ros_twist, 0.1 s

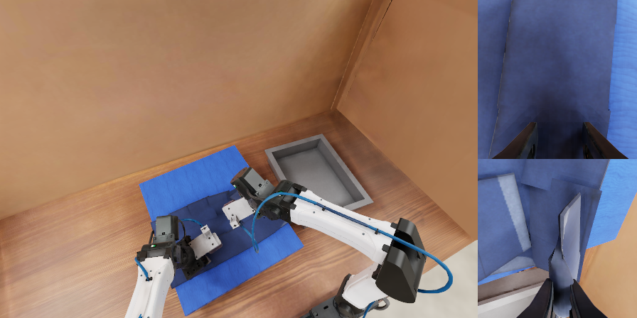R 372 -106 204, 60 -7 -79, 78 23 58, 12. L 281 87 107, 7 -50 -87, -99 -16 2, 32. Camera 30 85 905, 55 -25 -80, -41 -91 0

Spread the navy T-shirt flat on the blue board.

right_twist: {linear: {x: -0.083, y: -0.013, z: -0.041}, angular: {x: 0.02, y: -0.07, z: -0.07}}
right_gripper: {position: 0.000}
left_twist: {linear: {x: 0.000, y: 0.000, z: 0.000}, angular: {x: 0.00, y: 0.00, z: 0.00}}
left_gripper: {position: 0.032}
